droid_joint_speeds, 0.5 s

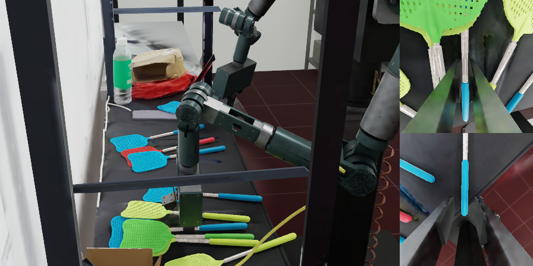R joints -63 64 35 -122 24 117 105, 302 -254 58, 19 -17 -97, -70 -72 -1, 25. L joints -105 -95 110 -96 -10 109 -21, 473 290 21, -1 -16 -99, -5 -99 16, 7. Camera 559 1179 658, -11 -90 -42, -99 12 0

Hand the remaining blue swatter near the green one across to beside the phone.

[0.00, 0.00, 0.00, 0.00, 0.00, 0.00, 0.00, 0.71, 0.09, 0.08, -0.25, -0.16, -0.39, -0.01, 0.09, 1.00]
